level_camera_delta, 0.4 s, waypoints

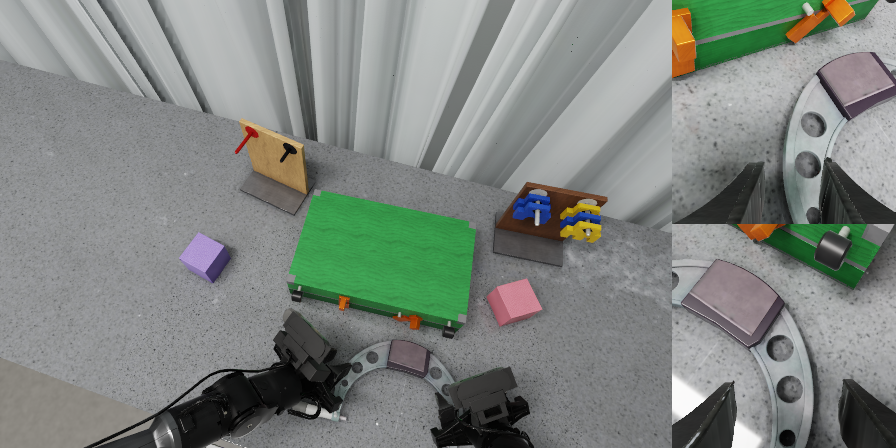R 195 737 69, -18 79 58, 95 -1 31, 54. L 0 750 120, 66 68 33, 66 -30 -69, 32. Camera 807, 0 89 45, 100 0 0

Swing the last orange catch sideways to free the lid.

R501511496495500499501 L500475529535487489498
